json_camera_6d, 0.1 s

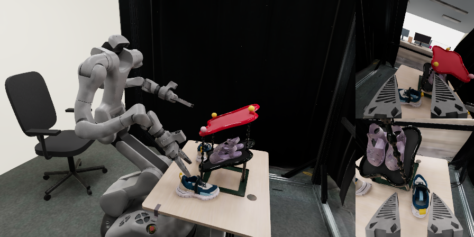R 60 263 1180, 61 76 22, -10 35 -93, 110. L 90 -89 1527, 89 43 -16, -19 2 -98, 118. Camera 786, 0 -94 -34
{"right": {"position": [0.060, 0.263, 1.180], "rotation": [0.788, -0.543, -0.288, -0.098, 0.351, -0.931], "gripper": 0.110}, "left": {"position": [0.090, -0.089, 1.527], "rotation": [0.421, -0.901, -0.106, -0.194, 0.025, -0.981], "gripper": 0.118}}

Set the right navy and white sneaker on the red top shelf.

{"right": {"position": [0.057, 0.268, 1.170], "rotation": [0.801, -0.528, -0.283, -0.102, 0.345, -0.933], "gripper": 0.111}, "left": {"position": [0.090, -0.089, 1.527], "rotation": [0.421, -0.901, -0.106, -0.194, 0.025, -0.981], "gripper": 0.119}}
